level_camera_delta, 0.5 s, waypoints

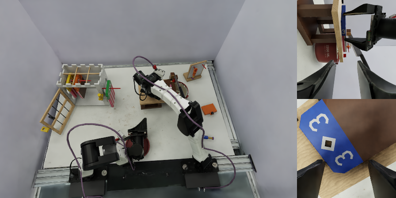R 23 843 514, 26 81 52, 89 1 -46, 71. L -31 851 334, -6 0 100, 0 -100 0, 34. Camera 995, -1 87 49, 100 1 0

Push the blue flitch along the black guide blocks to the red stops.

R522505507499501500501 L500500500500500500501
